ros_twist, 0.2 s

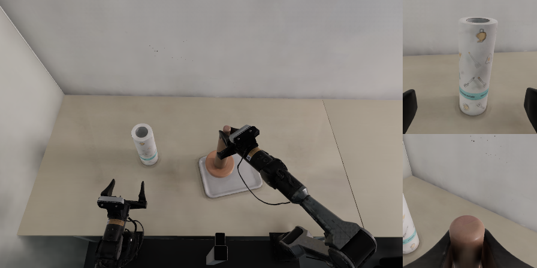R 328 -56 344, 77 56 -32, 59 -81 0, 25. L 180 286 215, 98 -6 -20, -7 -100 -1, 100. Camera -90 41 1084, 48 -2 -87, 0 -100 2

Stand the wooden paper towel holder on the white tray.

right_twist: {linear: {x: -0.067, y: -0.050, z: -0.031}, angular: {x: -0.01, y: -0.01, z: 0.00}}
right_gripper: {position: 0.000}
left_twist: {linear: {x: 0.000, y: 0.000, z: 0.000}, angular: {x: 0.00, y: 0.00, z: 0.00}}
left_gripper: {position: 0.100}
